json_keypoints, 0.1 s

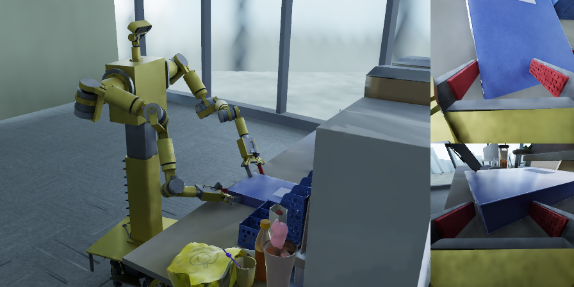R 611 -188 26, 61 73 -29, 77 -64 0, 83. L 659 -18 56, 47 -42 -78, -40 -89 24, 83. Base. Camera 1224 -1899 941, -36 87 -34, 92 39 0
{"right": {"points": [537.5, -276.0, 60.8, 571.5, -154.9, 25.8, 650.6, -221.0, 25.6]}, "left": {"points": [602.7, 31.8, 148.8, 638.9, -64.1, 67.9, 679.6, 27.3, 43.3]}, "base": [0.0, 0.0, 0.000]}

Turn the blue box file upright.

{"right": {"points": [523.6, -270.8, 59.7, 559.2, -150.2, 24.4, 637.2, -217.4, 23.7]}, "left": {"points": [594.1, 35.0, 148.6, 629.5, -61.7, 68.3, 671.6, 29.0, 43.7]}}
